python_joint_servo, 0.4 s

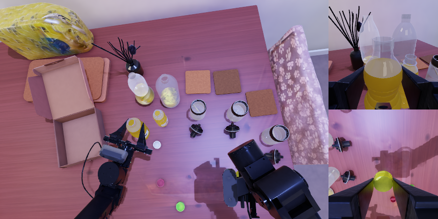R joints 30 100 109 -96 0 -59, 268 -149 217, 4 3 -100, -100 1 -4, 31. L joints -17 98 32 62 0 -1, 430 180 160, 96 -28 -6, -28 -96 -1, 53. Camera 298 -5 851, 25 12 -96, 1 -99 -12
right.servo_j([0.519, 1.753, 1.903, -1.675, -0.007, -1.035])
right.gripper.move(0.031)
left.servo_j([-0.299, 1.710, 0.552, 1.083, 0.009, -0.012])
left.gripper.move(0.053)

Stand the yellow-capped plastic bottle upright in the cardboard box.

right.gripper.move(0.000)
left.servo_j([-0.410, 1.575, 0.480, 1.084, 0.005, -0.017])
left.gripper.move(0.012)
